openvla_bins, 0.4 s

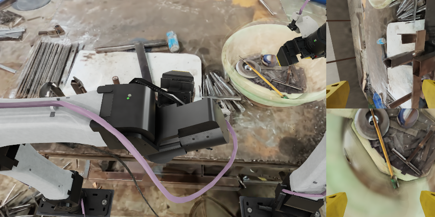R 403 -154 701, -7 22 97, 96 -26 12, 79. L 37 -22 500, 25 -42 87, -3 90 44, 79. Camera 712, -3 -58 -82

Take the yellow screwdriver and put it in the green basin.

128 128 128 129 128 129 217 128 128 128 128 128 128 216
